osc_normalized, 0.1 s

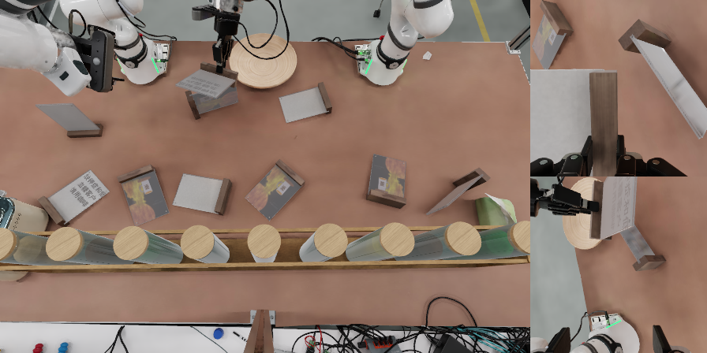R 330 -366 438, -54 23 -81, 79 -20 -58, 75. L 189 -136 263, 51 -21 -83, -80 24 -55, 24. Camera 874 19 1046, -35 0 -94, -1 100 0

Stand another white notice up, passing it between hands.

[0.008, 0.051, 0.005, 0.003, 0.012, -0.010, -0.68, 0.006, -0.030, 0.007, -0.007, -0.023, -0.012, 1.00]
